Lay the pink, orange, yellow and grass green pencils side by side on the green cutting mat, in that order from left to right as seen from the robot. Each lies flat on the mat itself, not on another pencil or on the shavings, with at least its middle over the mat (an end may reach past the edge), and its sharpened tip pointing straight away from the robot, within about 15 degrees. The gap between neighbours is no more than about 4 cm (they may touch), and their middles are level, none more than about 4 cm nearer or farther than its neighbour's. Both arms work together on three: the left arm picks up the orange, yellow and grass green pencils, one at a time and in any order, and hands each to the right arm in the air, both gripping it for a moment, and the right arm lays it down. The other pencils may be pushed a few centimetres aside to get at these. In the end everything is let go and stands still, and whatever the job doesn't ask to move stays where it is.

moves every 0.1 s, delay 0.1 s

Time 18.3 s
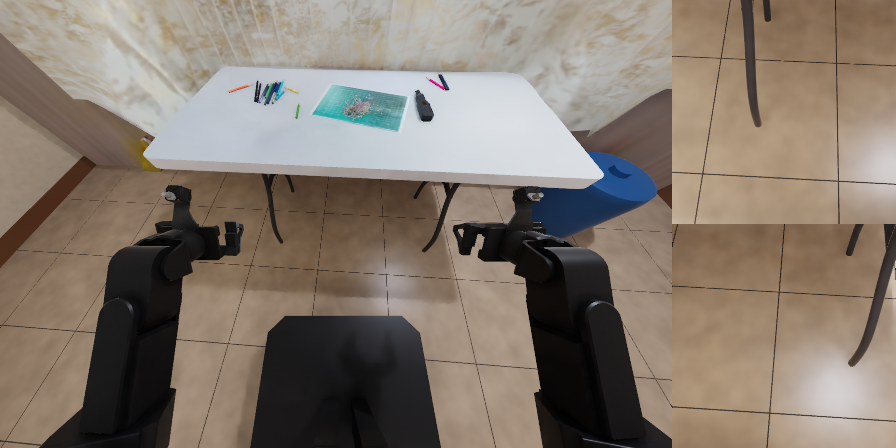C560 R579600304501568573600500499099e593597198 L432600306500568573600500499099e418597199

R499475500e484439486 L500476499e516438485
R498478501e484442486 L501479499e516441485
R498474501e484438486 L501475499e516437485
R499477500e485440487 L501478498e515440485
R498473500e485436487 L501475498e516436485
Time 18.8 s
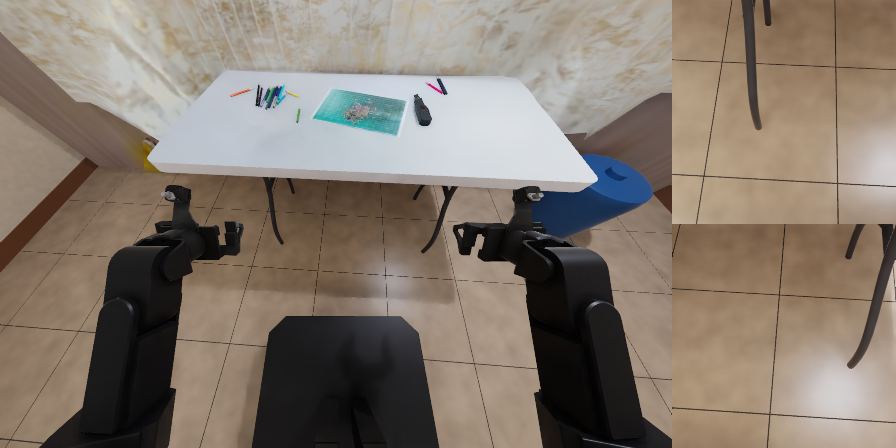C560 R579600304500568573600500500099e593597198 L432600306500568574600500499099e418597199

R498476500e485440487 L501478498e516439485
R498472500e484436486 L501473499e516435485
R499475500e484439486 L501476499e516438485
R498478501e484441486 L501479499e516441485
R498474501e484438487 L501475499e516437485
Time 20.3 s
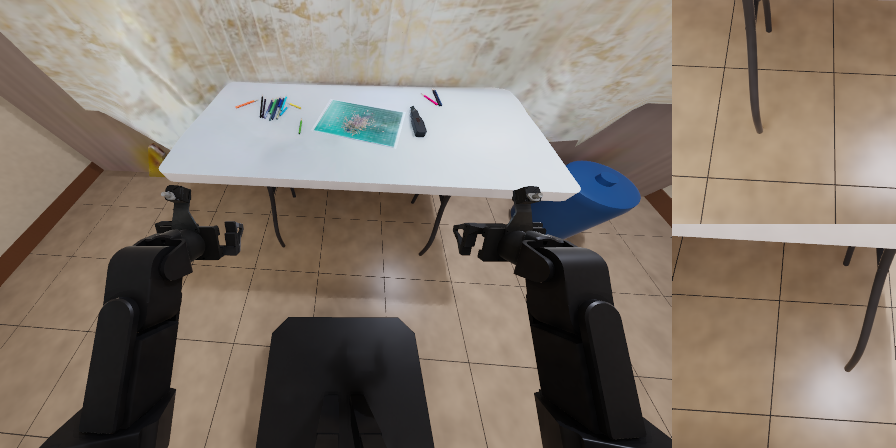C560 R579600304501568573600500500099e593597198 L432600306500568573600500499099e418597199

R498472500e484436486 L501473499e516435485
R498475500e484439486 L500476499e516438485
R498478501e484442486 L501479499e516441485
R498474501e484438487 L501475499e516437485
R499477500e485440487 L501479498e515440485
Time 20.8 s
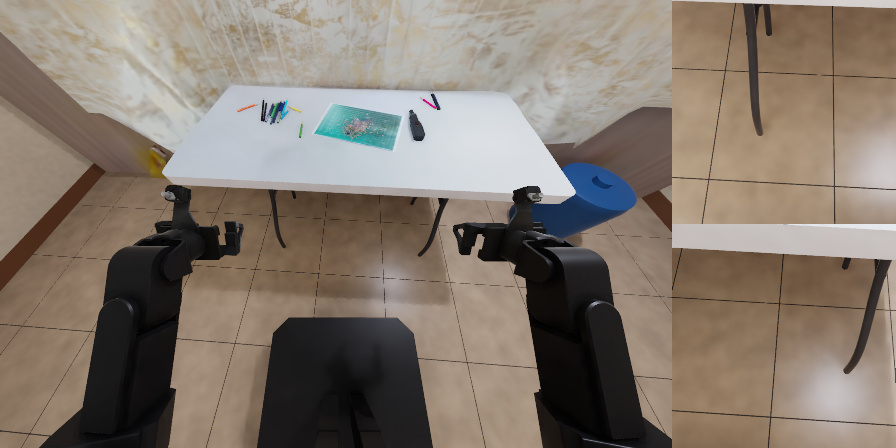C560 R579600304500568573600500500099e593597198 L432600306500568574600500499099e418597199

R498473500e485436487 L501475499e516436485
R498476500e484440487 L500478498e516439485
R498472500e484436486 L500473499e516435485
R499475500e484439486 L501477499e516438485
R498478501e484442487 L501479499e516441485
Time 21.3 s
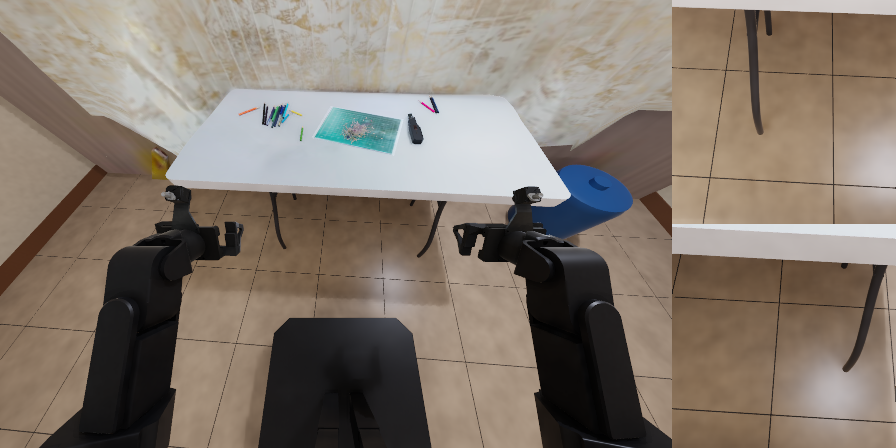C560 R579600304501569573600500499099e593597198 L432600306500568573600500499099e418597199

R498474501e484438487 L501475499e516437485
R499477500e485440487 L501479498e515440485
R498473500e485436487 L501475499e516436485
R498476500e485440487 L500478498e516439485
R498472500e484436486 L500473499e516435485
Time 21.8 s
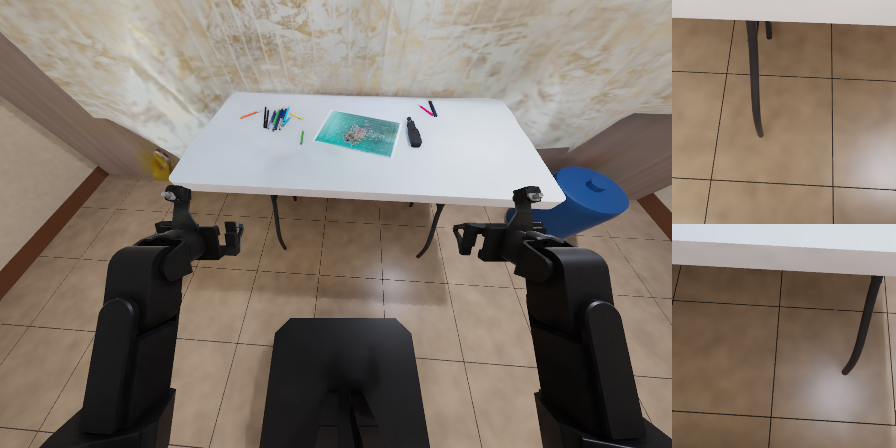C560 R579600304501568573600500499099e593597198 L432600306500568573600500499099e418597199

R499475500e484438486 L501477499e516438485
R498477501e484442486 L501479500e516441485
R498474501e484438487 L501475499e516437485
R499477500e485440487 L501478498e516440485
R498473500e485436487 L501475499e516436485
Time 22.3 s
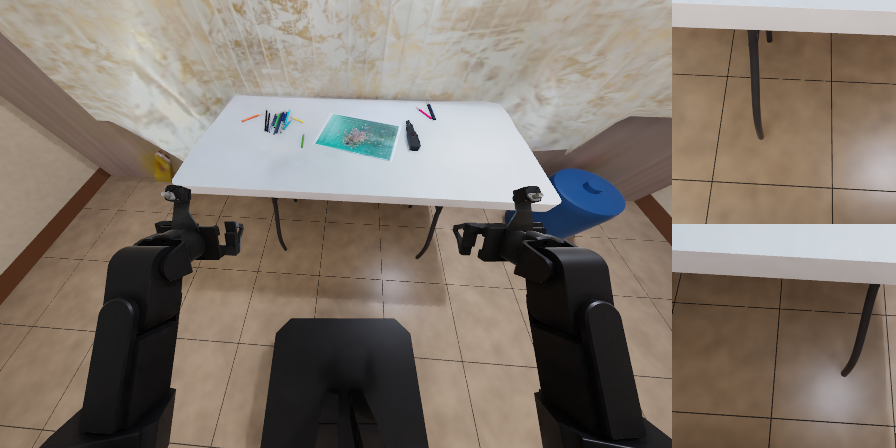C560 R579600304500568573600500500099e593597198 L432600306500568574600500499099e418597199

R498476500e485440487 L501478498e516439485
R498479500e484443486 L501480499e516442485
R499482500e484445486 L501484499e516445485
R499485500e485448487 L500487498e515448485
R499489499e485451487 L500490497497499499500e514451486
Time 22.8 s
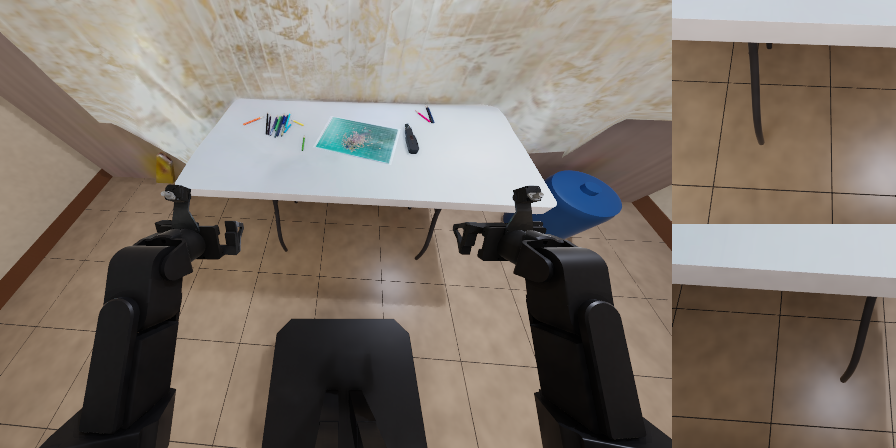C560 R579601305500567574600500500099e592597197 L432600307501566575600500498099e418598199

R499490498e486454488 L500491496497499499500e514454487
R499487499e488457489 L501489497e513457487
R500485499e490459491 L499489496e510459488
R500484499e491462492 L500487497e509462490
R500484499e492465493 L500485498e507465492
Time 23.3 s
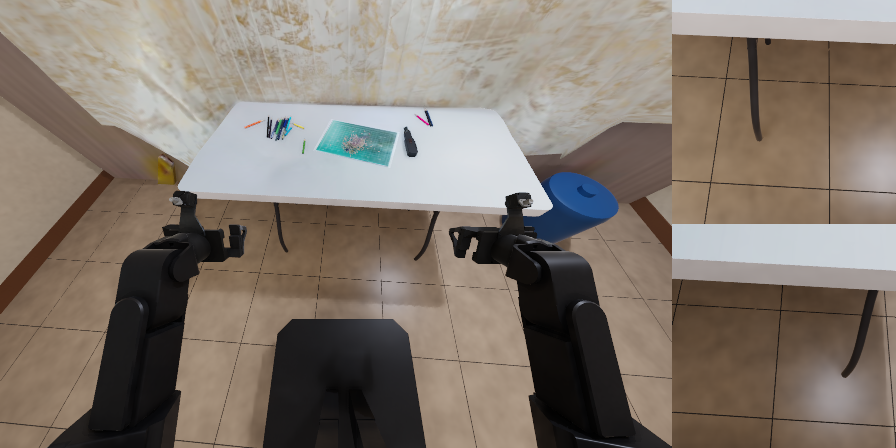C560 R579606305500568573600500500099e591598196 L432605306501568574600500499099e420598197

R500483500e494468495 L501484499e506468494
R500482501e495471496 L500483499e505471496
R500483500e497473497 L500483499e504474497
R499483500e497476497 L500483500e503476498
R500483499e498479498 L500483501e501479499
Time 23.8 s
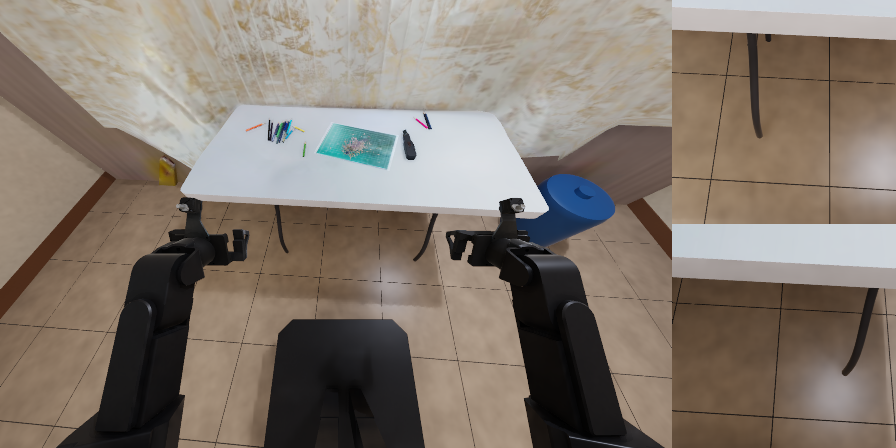C560 R579609305500569573600500499099e589598195 L432609306501568573600500499099e421598196

R500484500e499482499 L500484501e501482500
R500486500e499485499 L500486501e501485500
R500489501e499488500 L500489501e501488499
R499492501 L500492501
R499495501 L500495500
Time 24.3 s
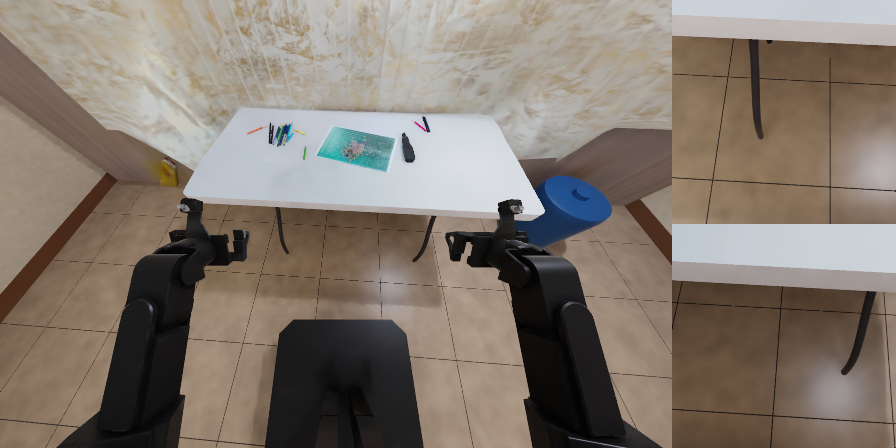C560 R579609304500569573600500500099e589598195 L432609306501568573600500499099e421599196

R499497501 L500497500
R499498501
R499498501
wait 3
B505500500
B510500500
B515500500
B519500500
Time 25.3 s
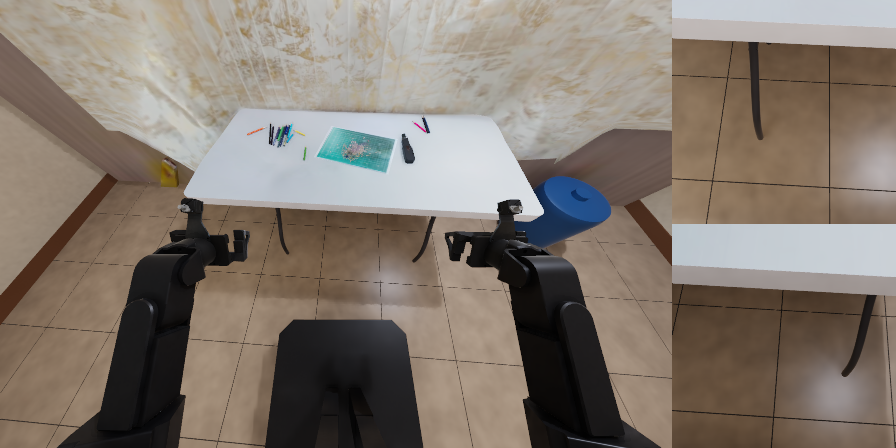C560 R579609304500568573600500500099e589598195 L432609306501568573600500499099e421598196

B521500500
B521501500
B521501500
B521501500
B521501500
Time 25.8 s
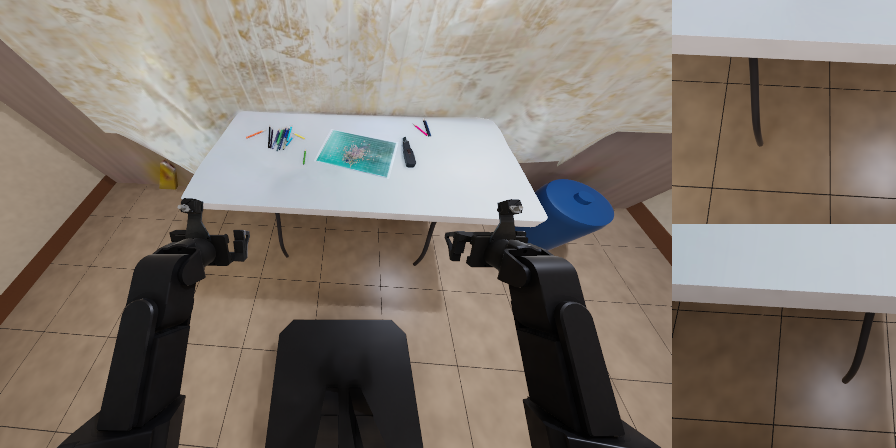C560 R579609305500568573600500500099e589598195 L432609306501568573600500499099e421598196

B521501500
B521501500
B520501500
B520501500
B520501500
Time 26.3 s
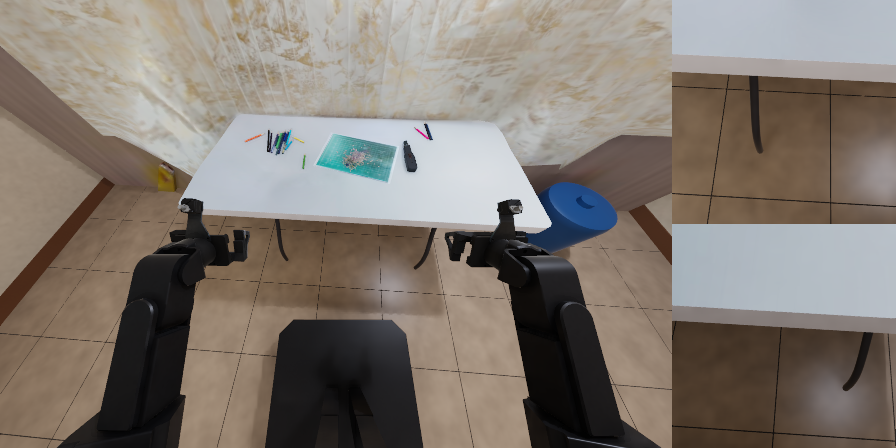C560 R579609305500568573600500500099e589598195 L432609306501568573600500499099e421598196

B520501500
B521502500
B521502500
B521502500
B521502500
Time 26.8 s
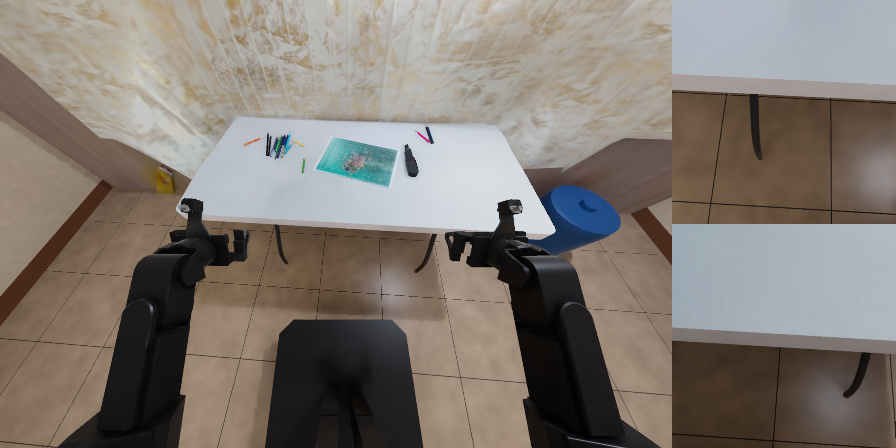C560 R579609305500568573600500500099e589598195 L432609306501568573600500499099e421598196

B521502500
B521502500
B521502500
B521502500
B521502500
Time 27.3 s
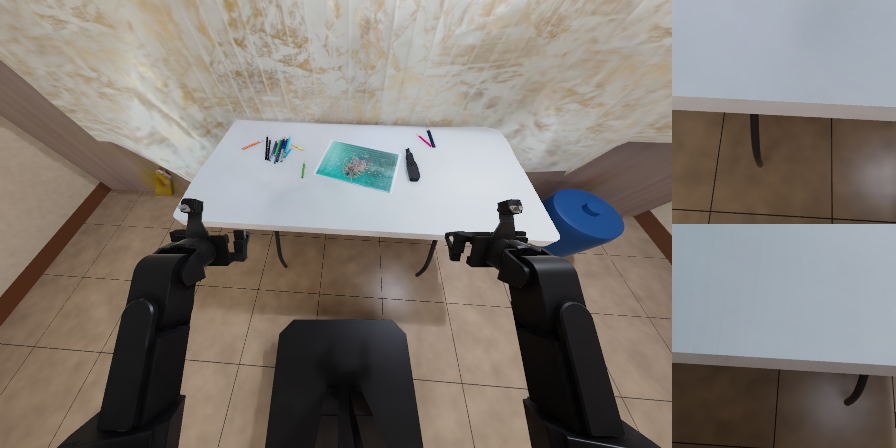C560 R579609305500568573600500500099e589598195 L432609306501568573600500499099e421598196

B521501500
B520501500
B520501500
B520502500
B521502500
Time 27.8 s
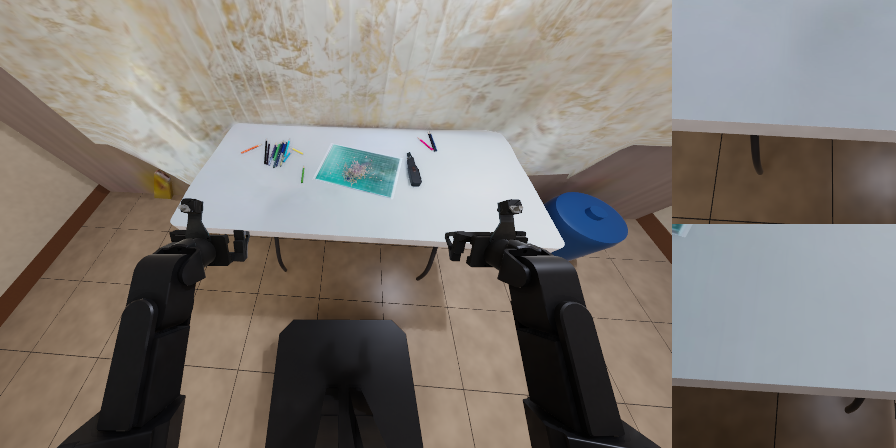C560 R579609305500568573600500500099e589598195 L432609306501568573600500499099e421598196

B521502500
B521502500
B521502500
B521502500
B521502500
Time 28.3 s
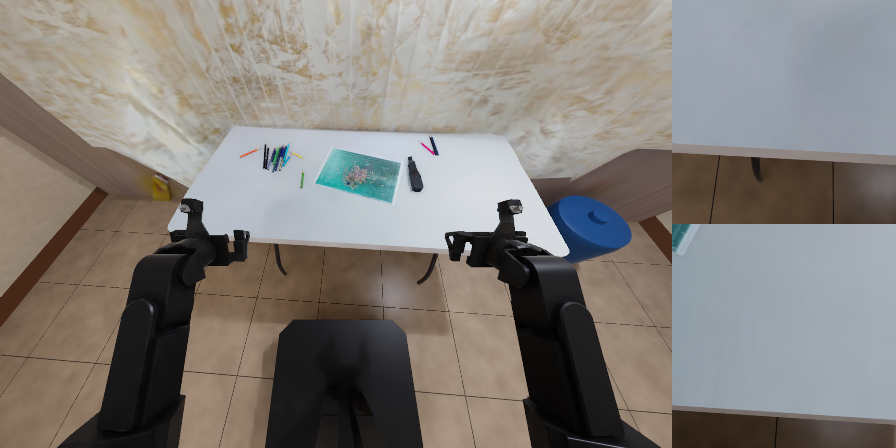C560 R579609305500568573600500500099e589598195 L432609306501568573600500499099e421598196

B521502500
B521502500
B520502500
B520501500
B520501500
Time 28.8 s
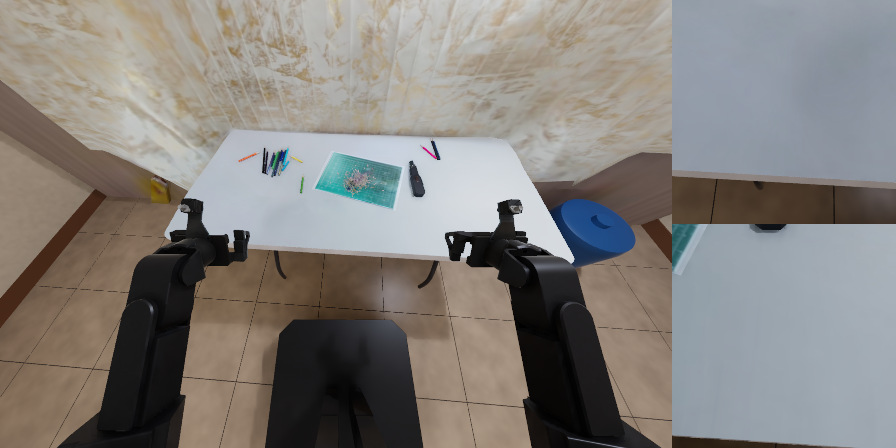C560 R579609305500568573600500500099e589598195 L432609306501568573600500499099e421598196

B521501500
B521502500
B521502500
B521502500
B521502500
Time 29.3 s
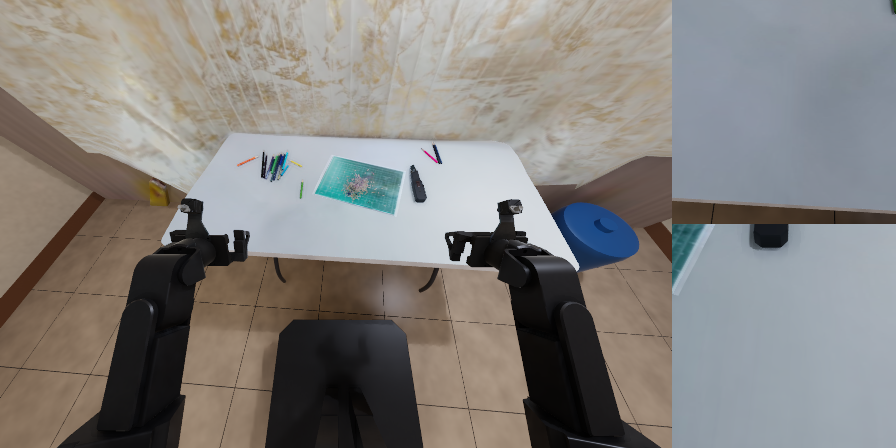C560 R579609305500568573600500500099e589598195 L432609306501568573600500499099e421598196

B521502500
B521502500
B521502500
B521502500
B520502500
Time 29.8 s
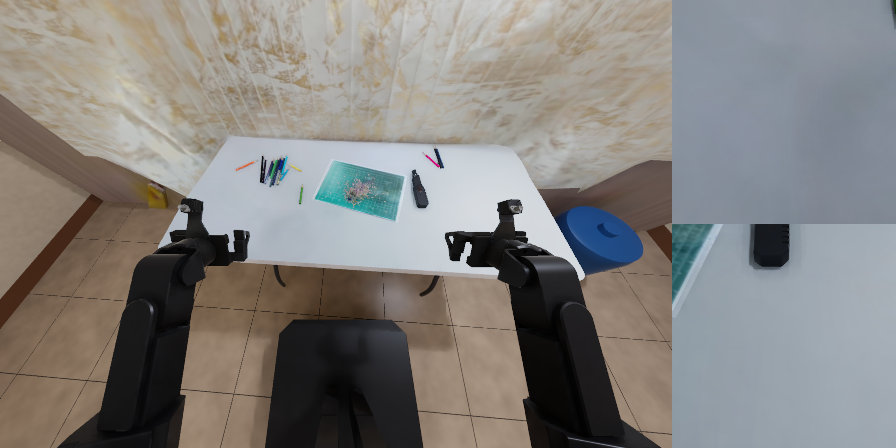C560 R579609305500568573600500500099e589598195 L432609306501568573600500499099e421598196

B520501500
B520501500
B521501500
B521502500
B521502500
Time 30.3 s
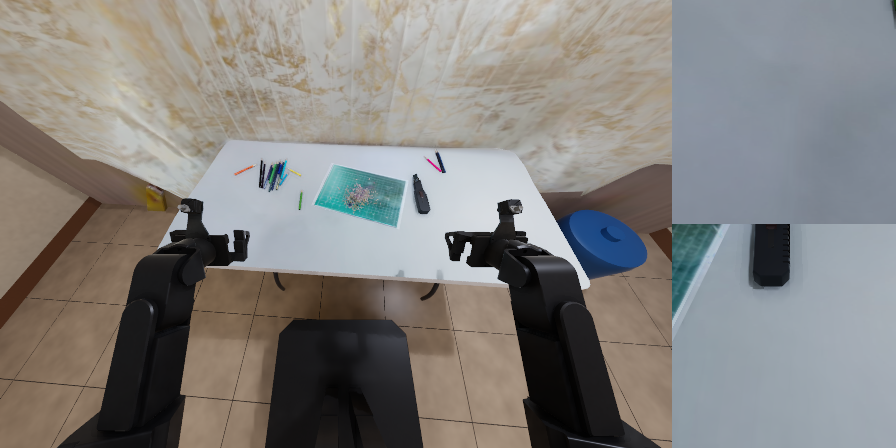C560 R579609305500568573600500500099e589598195 L432609306501568573600500499099e421598196

B521502500
B521502500
B521502500
B521502500
B521502500
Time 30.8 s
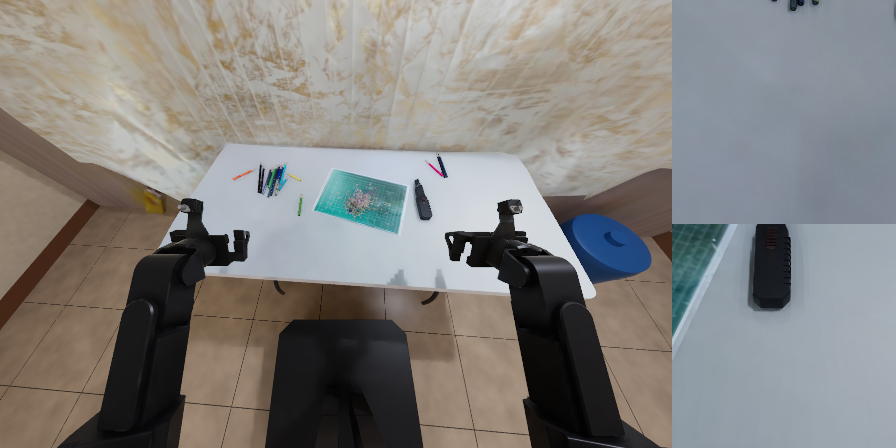C560 R579609305500568573600500500099e589598195 L432609306501568573600500499099e421598196

B520502500
B520502500
B520501500
B521501500
B521501500
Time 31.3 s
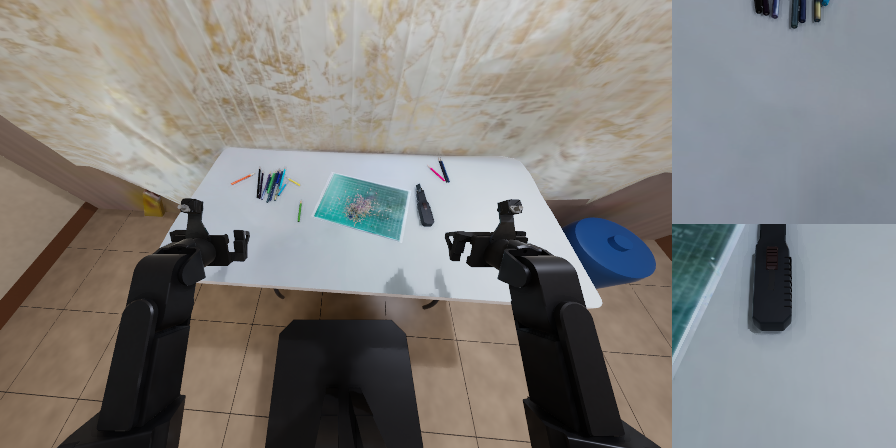C560 R579609305500568573600500500099e589598195 L432609306501568573600500499099e421598196

B521502500
B521502500
B521502500
B521502500
B521502500
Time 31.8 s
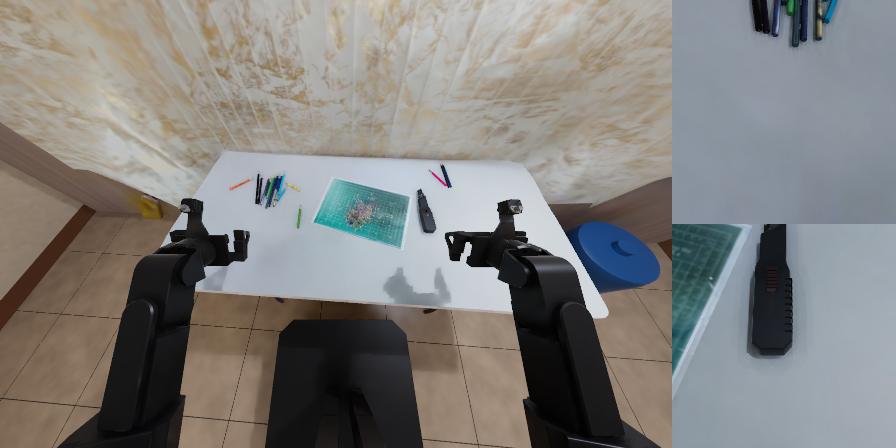C560 R579609305500568573600500500099e589598195 L432609306501568573600500499099e421598196

B521502500
B520502500
B520502500
B520502500
B521502500
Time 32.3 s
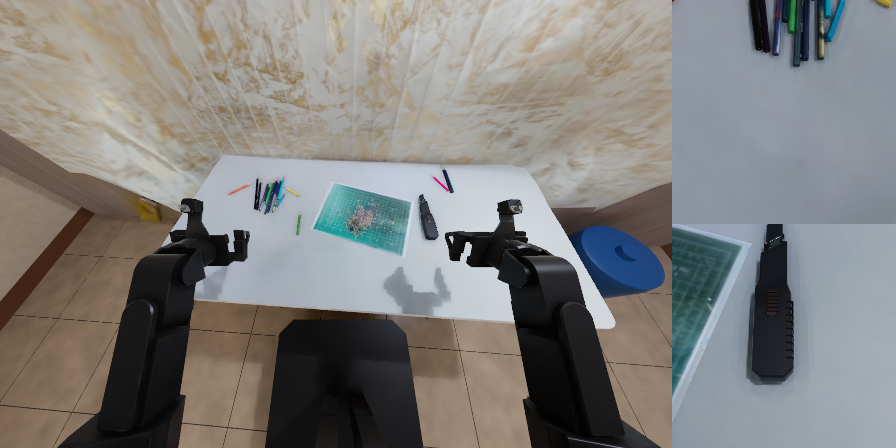C560 R579609305500568573600500500099e589598195 L432609306501568573600500499099e421598196

B521501500
B521501500
B521501500
B521502500
B521502500
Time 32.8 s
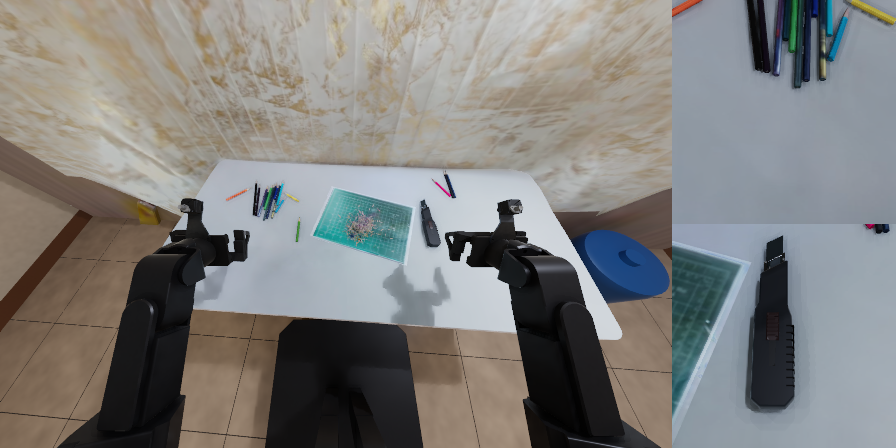C560 R579609305500568573600500500099e589598195 L432609306501568573600500499099e421598196

B521502500
B521502500
B521502500
B520502500
B520502500
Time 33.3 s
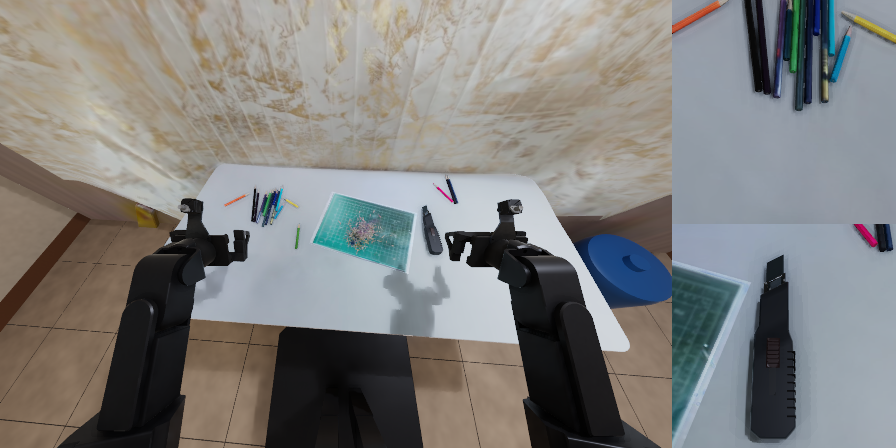C560 R579609305500568573600500500099e589598195 L432609306501568573600500499099e421598196

B520502500
B521502500
B521502500
B521501500
B521501500
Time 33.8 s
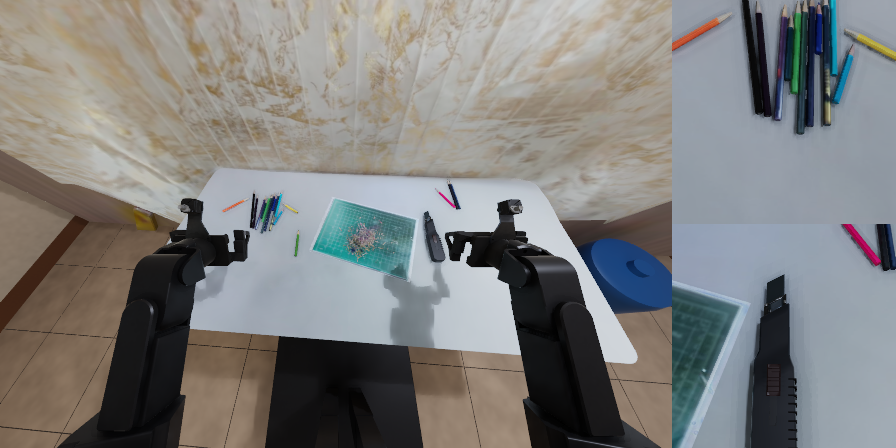C560 R579609305500568573600500500099e589598195 L432609306501568573600500499099e421598196

B521501500
B521502500
B521502500
B521502500
B520502500
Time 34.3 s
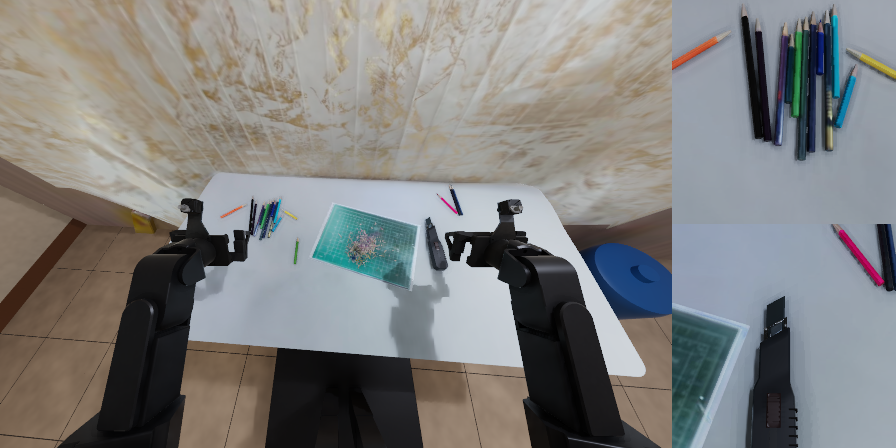C560 R579609305500568573600500500099e589598195 L432609306501568573600500499099e421598196

B520502500
B520502500
B521502500
B521502500
B516501500
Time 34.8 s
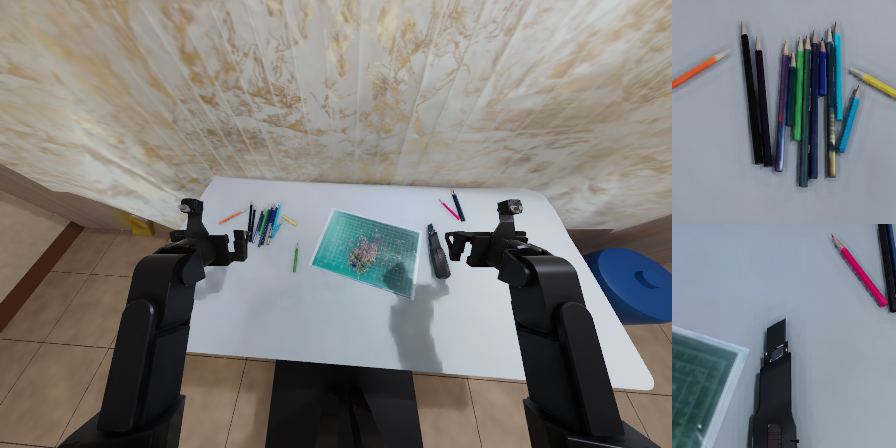C560 R579609305500568573600500500099e589598194 L432609306501568573600500499099e421598195

B511501500
B506501500
hold
hold
hold
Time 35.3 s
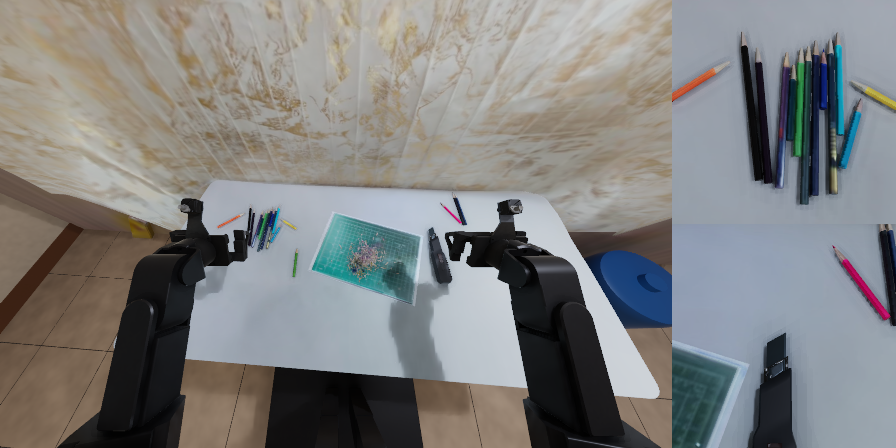C560 R579609305500568573600500500099e590598195 L432609306501568573600500499099e421598196

hold
R502502504499499499460 L500503503498500500460
R505505508498497499460 L501507506497500500460
R515517523494492498460 L502523521491501501460
R526526537490488497466 L505537534486502501460
R537535548487486494483 L506543548484503500464
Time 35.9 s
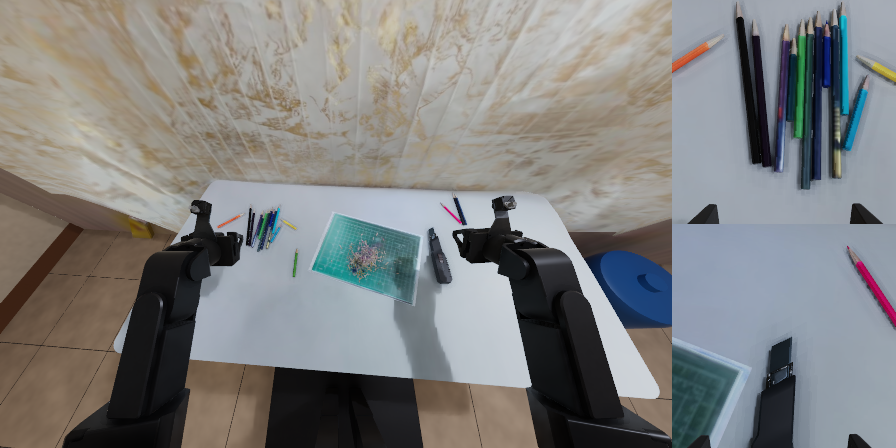C560 R582614312493573568599499511037e596596204 L433618310501576564600500498034e421599203

R538541550485484495495 L505547547482502501479
R539544548483485495500 L503545540484502501500
R542543547483486495500 L503538534487502501500
R535538540486488496500 L502529522490501501500
R533535533487492496500 L502522517494500501500
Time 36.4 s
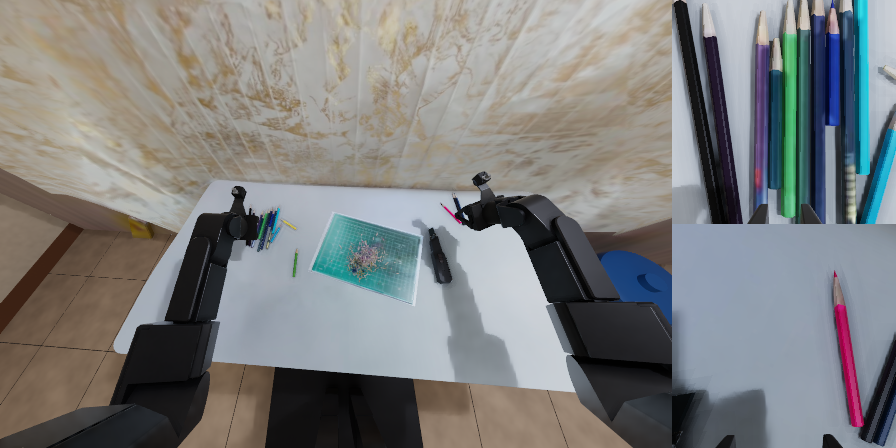C560 R596630336481586547591498541031e613587233 L435638326502590544600500495012e421602225

R524530520490495497500 L502514512
R519526513493498498500 L502510510
R512519505496499499500 L501504509
R508517501496500499500 L502500509
R504510501 L503497509
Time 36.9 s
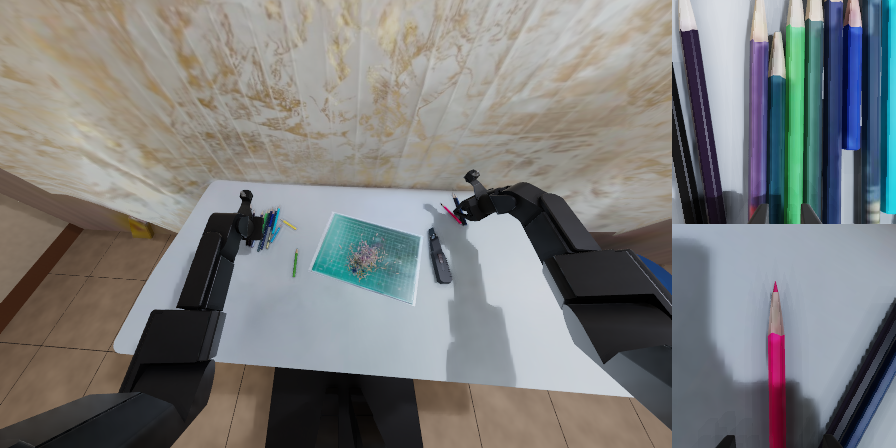C560 R602641343480590538588500547031e615582249 L435644327502591541600500495012e422603229

R502506502 L502495509
R500503501 L502494509
R499502500 L501494509
L501495508
L501496506
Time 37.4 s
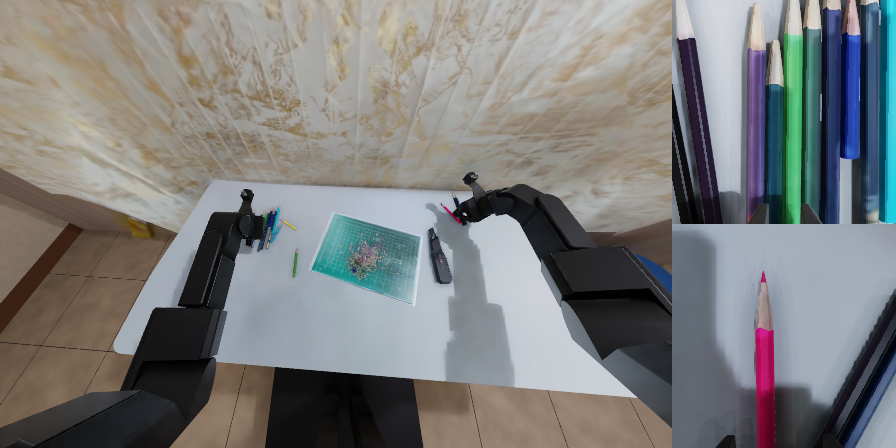C560 R602642343480591537588500547031e615581250 L435643329502591542600500495012e422603230

L501498502
L501499501
L501498501
L500498501
hold
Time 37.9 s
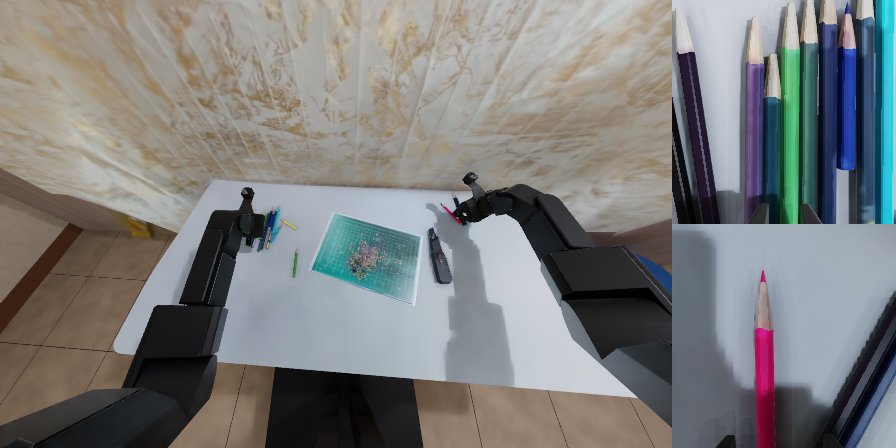C560 R602643343481591537588500547031e614581251 L435643329502591542600501495012e423603232

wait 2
R498500501 L500499503
R496502502 L501501505
R492505502 L502502508500501499500
R491507502500499500500 L503504508
R494507501 L501505505
R498506500 L502506502
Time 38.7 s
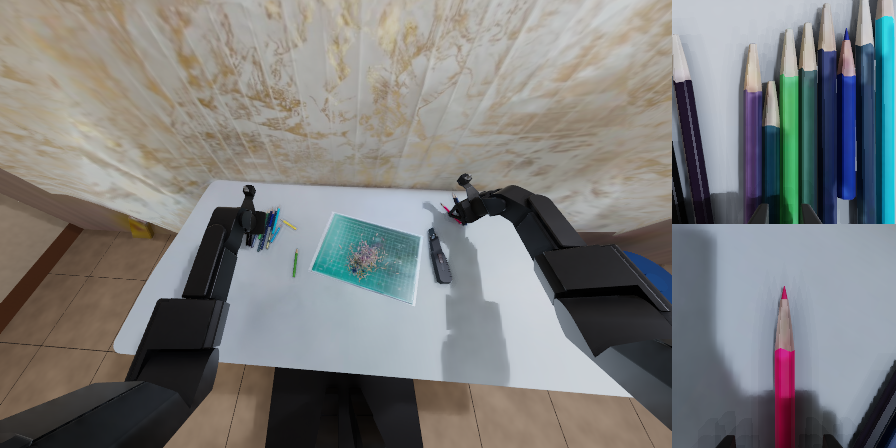C560 R599646344480591537588500548031e613582252 L436644333502591542600501494012e423602234

R501505499 L502507499
R501505499 L502506499
R500505500 L501505499
R500505500 L501507499
R500505499 L501507497
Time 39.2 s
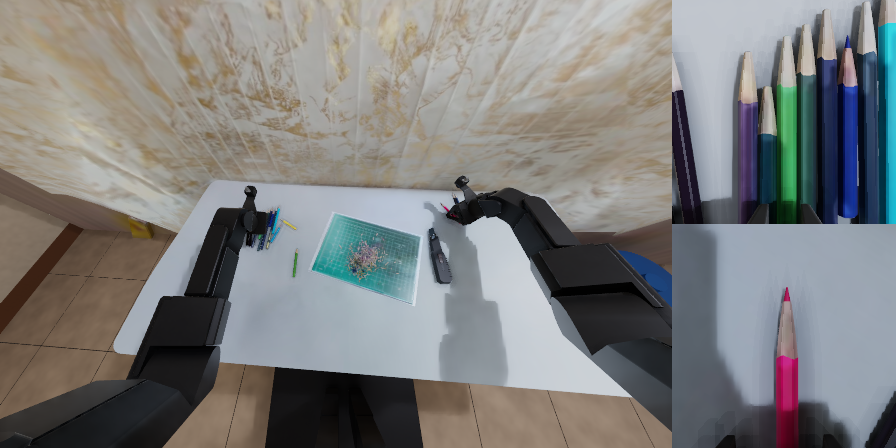C560 R599647345480590538588499548031e613582253 L436646334503590544600500494012e423602235

R500505497 L501507496
R499505496 L501507495
R499505496 L501506495
R499505497 L501507495
R499504497 L501507495
R499504497 L501506495
R499504497 L501506495
R499504497 L501506495
R499504497 L501506495
R499504497 L501506495
R499504497 L501505496
R499504497 L501505496
R499504497 L501505496
R499504497 L501506495
R499504497 L501506495
R499504497 L501506495
R499504497 L501505496
R499504497 L501505496
R499504497 L501505496
R499504497499500500469 L501506495498500500530
R499504497499500500469 L501506496498500500530
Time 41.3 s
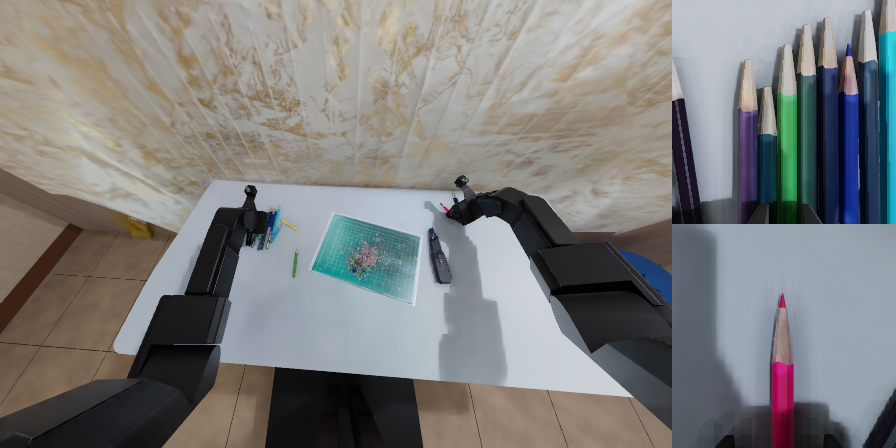C560 R599647345480590538588499548013e613582253 L436646334503590544600500494031e423602235

R501505496499500500481 L501503495498500500518
R501504496499500500495 L501500495
R501500495498500500495 L501492496
R501495495498500500495 L501484497
R501482496 L501484500
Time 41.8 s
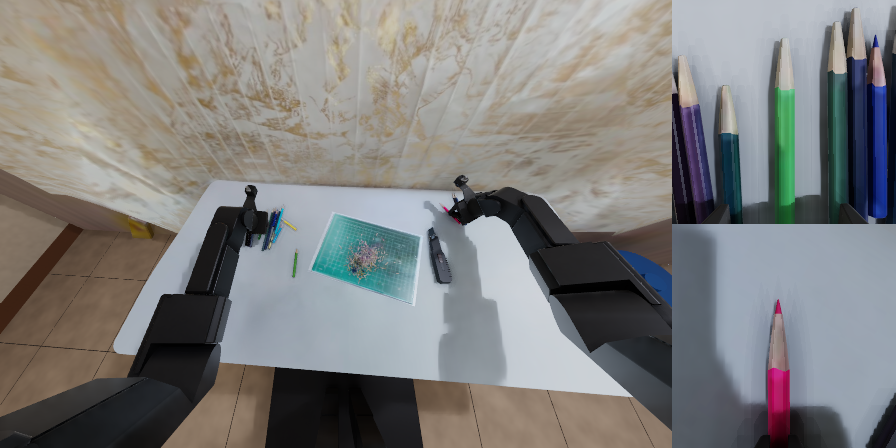C560 R599647344480591536588500548006e613582252 L436645333502591540600500493040e423602235

R501468498 L500487502503501500500
R499463501504500500495 L499492501
R500459506506501500495 L498494501
R482466497505505500495 L498499500502500500478
R465474487504509500495 L498504500502500500478
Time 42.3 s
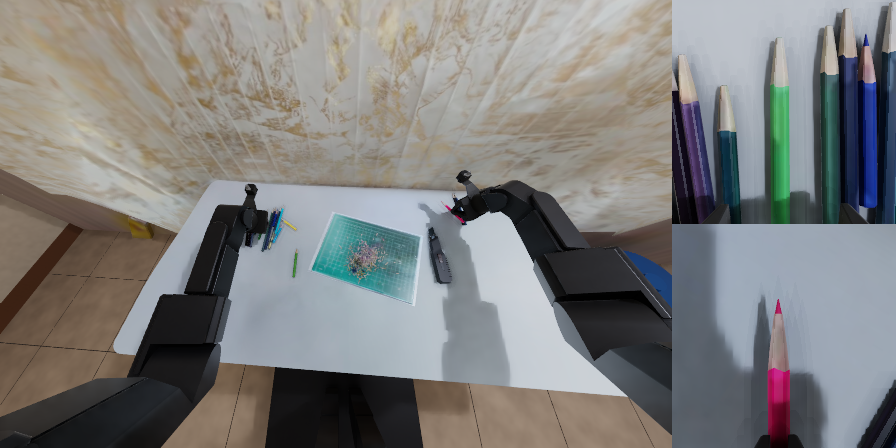C560 R598639342484593534590500543006e610586247 L436644334503591542600500493031e423602235

R439483478505510502495 L498506499501500500487
R427487477506511502495 L498508497
R427488475506512502495 L499506497
R430488475506512502495 L499505497
R433490475505512502495 L500503497
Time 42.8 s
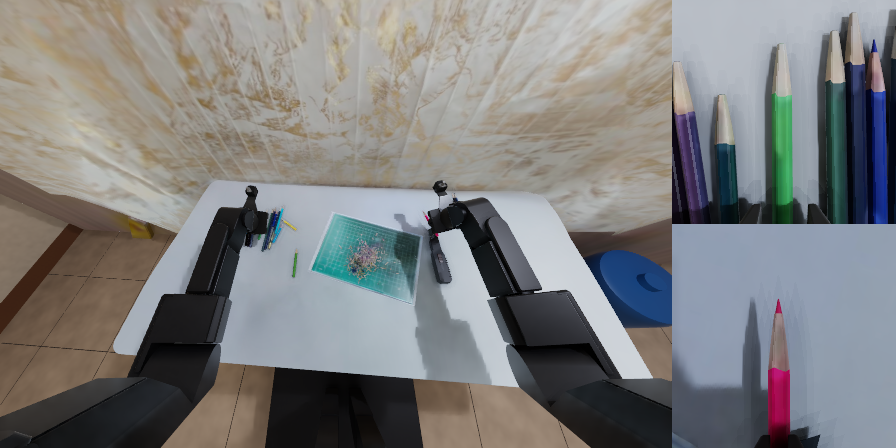C560 R566640327496592539599497516006e590601233 L436647334503590543600500493017e423602235

R433493474504512503495 L500502497
R443494479504510503495 L500501497
R454495482503508503495 L501500497
R473497490503505501495e479504490 L500500497
R484500495503503501495 L501500497
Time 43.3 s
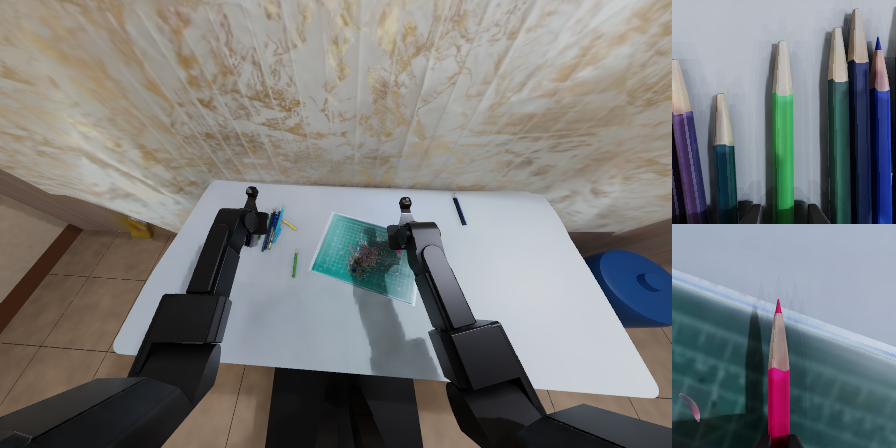C560 R543642317500591540600500501006e571608225 L436648334503590543600500493017e423602235

R496502499 L500500497
R500506499 L501500497
R502506499 L500500497
R502504499 L500500497
L500500497
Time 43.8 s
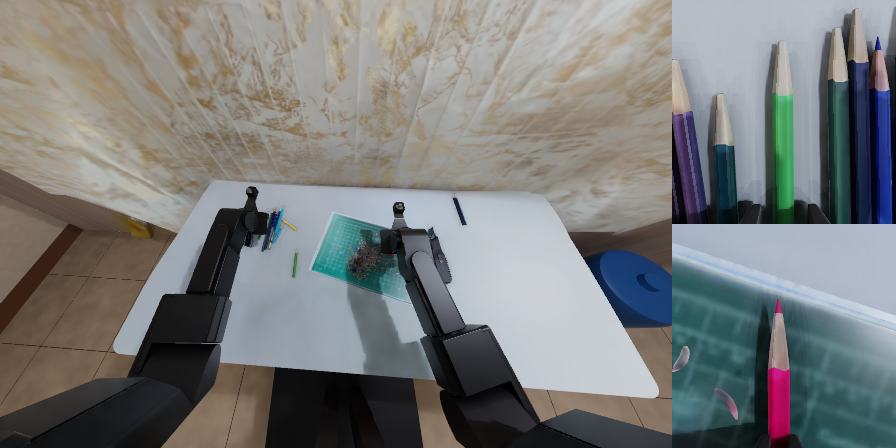C560 R542645317501591542600499500006e568608223 L436648334503590543600500493017e423602235

R502498501 L500501497
R502497501 L500500498
R502497501e506498502
R502496501e506498502
R502496501
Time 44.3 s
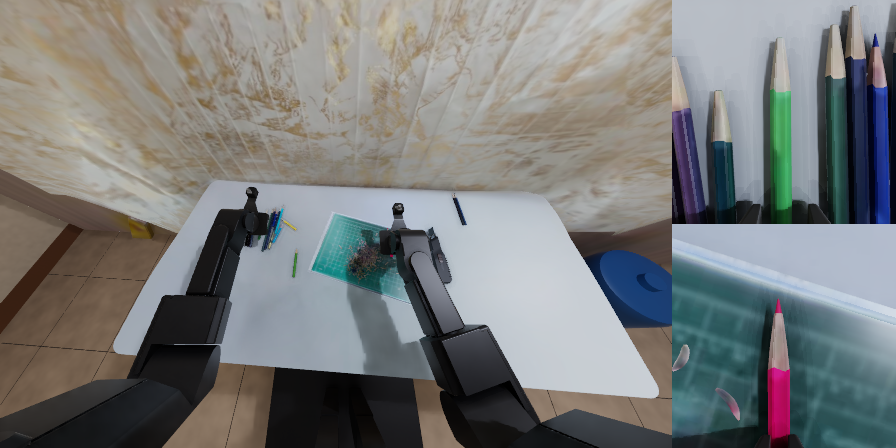C560 R541646316500591542600500500006e568608223 L436648334503590543600500493017e423602235

R506496502
R505496502
R503496502
R501496502
R500496501
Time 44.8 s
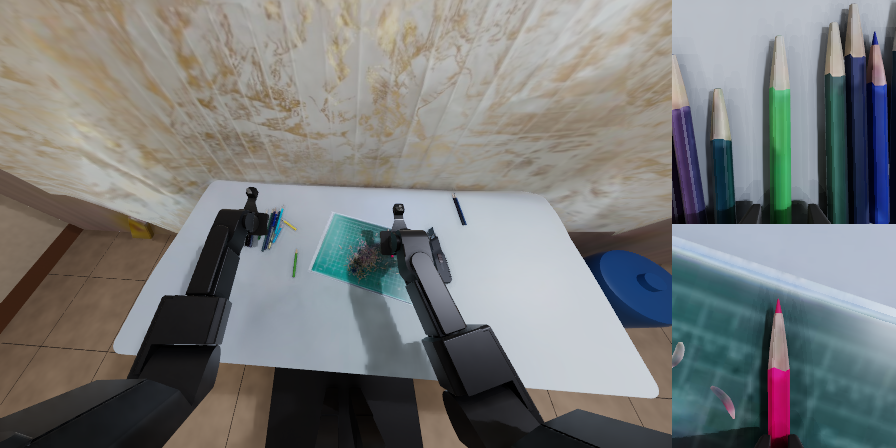C560 R542646317501591542600499500006e569608224 L436648334503590543600500493017e423602235

R500497501
hold
hold
hold
R500501500 L500500500500500500483
R500502500 L500500500500500500483
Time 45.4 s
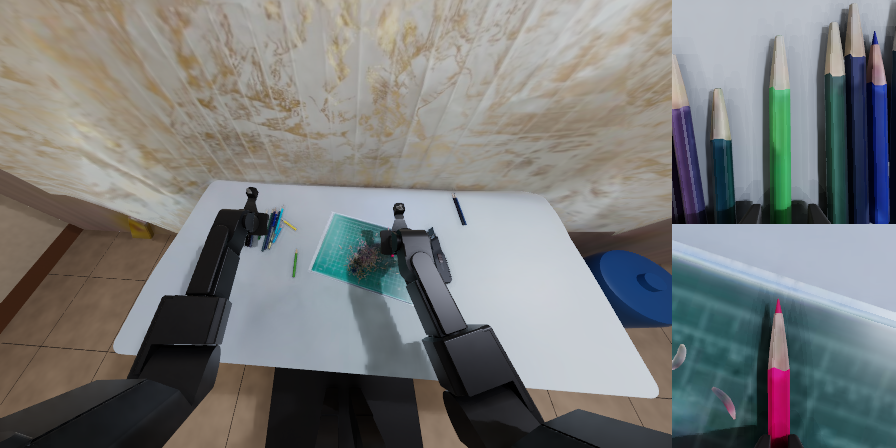C560 R542645317501590543600499500006e569608224 L436647333503590543600500493006e423602235

R500505500 L499500500500500500494
R500507499 L499501500500500500494
R500506498 L499496500500499500494
R500506497 L499491500
R500505498498500500514 L502480501
